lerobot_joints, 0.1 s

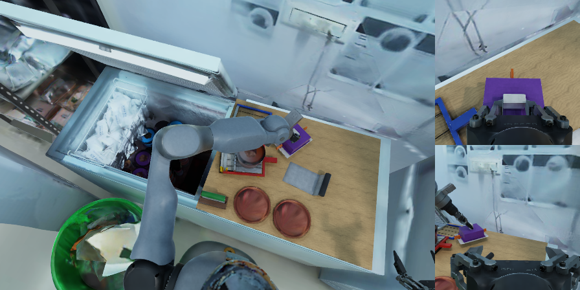R joints -122 55 121 120 64 -33 -54, 297 -472 312, 91 31 -27, 33 -94 2, 103. L joints 129 80 -87 -73 -135 30 -19, 676 -108 119, 49 -36 -79, -58 -82 2, 36. Camera 104 57 1068, 39 14 -91, 33 -95 0
{"right_j1.pos": -122.2, "right_j2.pos": 55.0, "right_j3.pos": 121.0, "right_j4.pos": 119.9, "right_j5.pos": 64.3, "right_j6.pos": -33.4, "right_j7.pos": -53.6, "right_grip.pos": 100, "left_j1.pos": 129.4, "left_j2.pos": 80.4, "left_j3.pos": -87.5, "left_j4.pos": -72.8, "left_j5.pos": -135.3, "left_j6.pos": 29.7, "left_j7.pos": -18.8, "left_grip.pos": 35}

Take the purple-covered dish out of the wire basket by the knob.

{"right_j1.pos": -122.2, "right_j2.pos": 55.0, "right_j3.pos": 121.0, "right_j4.pos": 119.9, "right_j5.pos": 64.3, "right_j6.pos": -33.4, "right_j7.pos": -53.6, "right_grip.pos": 100, "left_j1.pos": 131.4, "left_j2.pos": 80.5, "left_j3.pos": -86.6, "left_j4.pos": -72.6, "left_j5.pos": -133.9, "left_j6.pos": 27.7, "left_j7.pos": -18.3, "left_grip.pos": 0}
